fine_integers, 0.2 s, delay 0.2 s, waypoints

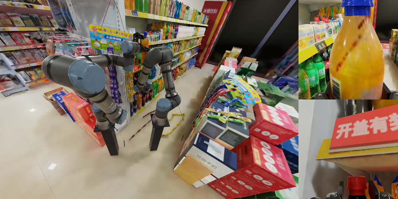R 510 81 793, 34 85 40, 93 -38 1, 41. L 390 -114 1139, 84 -50 -19, -51 -86 0, 69. Camera -576 3 1346, 75 -17 -63, -14 -99 9
51028,8126,79269,-11098,-7566,-17123,4109,39043,-11432,113871,21148,-5860,17409,6887

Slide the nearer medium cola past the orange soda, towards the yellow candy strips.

49996,5309,79408,-11200,-7607,-17004,4164,39028,-11378,113920,21239,-5721,17459,2908
